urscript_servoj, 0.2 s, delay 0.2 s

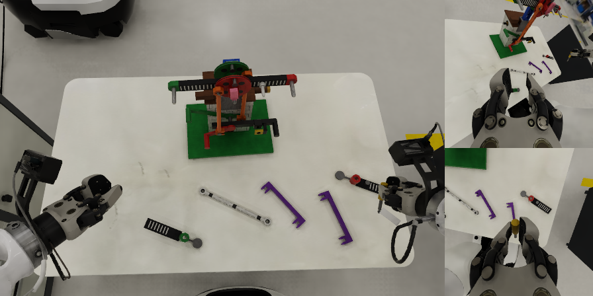R joints 87 -36 -107 -135 38 17 15, 360 -309 211, 51 19 -84, 13 -98 -15, 13. L joints 124 -35 -132 -136 -9 3 -53, 366 246 313, 65 -62 -43, -43 -77 47, 30. Camera 186 53 897, 39 -2 -92, -6 -100 0
servoj([1.5118, -0.6247, -1.8664, -2.3596, 0.6614, 0.3013, 0.2669]) # right
rq_move(228) # right
servoj([2.1666, -0.6105, -2.3040, -2.3736, -0.1561, 0.0586, -0.9169]) # left
rq_move(195) # left

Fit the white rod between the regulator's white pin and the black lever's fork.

servoj([1.6688, -0.6345, -2.0643, -2.3302, 0.5312, 0.1209, 0.1184]) # right
rq_move(255) # right
servoj([2.1082, -0.5052, -2.3028, -2.3730, -0.3511, 0.2450, -1.0187]) # left
rq_move(198) # left
